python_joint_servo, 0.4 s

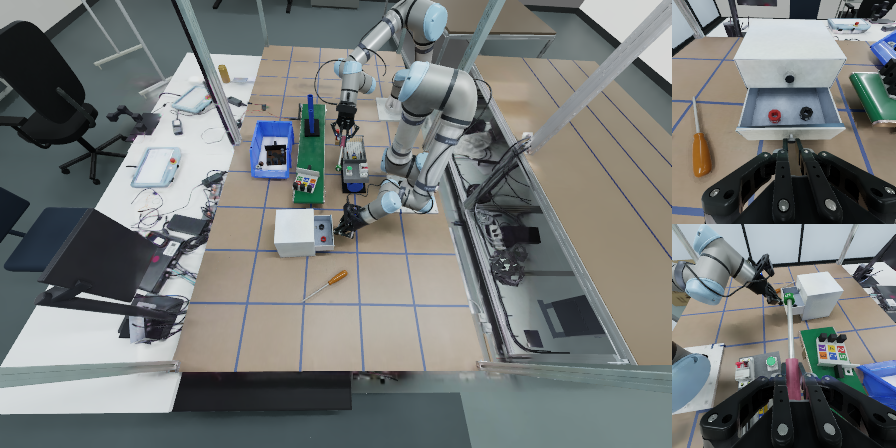R joints 130 -68 93 -146 -66 -35, 397 283 265, 9 62 -78, 99 -14 0, 20. L joints -20 -100 -144 -7 53 59, 414 653 87, 64 4 -76, 6 -100 0, 15. Camera 461 1142 1032, -4 -49 -87, -100 0 5
right.servo_j([2.269, -1.190, 1.622, -2.542, -1.146, -0.608])
right.gripper.move(0.020)
left.servo_j([-0.347, -1.749, -2.518, -0.120, 0.928, 1.038])
left.gripper.move(0.015)

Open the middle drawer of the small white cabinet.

right.gripper.move(0.000)
left.servo_j([-0.292, -1.706, -2.556, -0.167, 0.912, 1.104])
left.gripper.move(0.000)
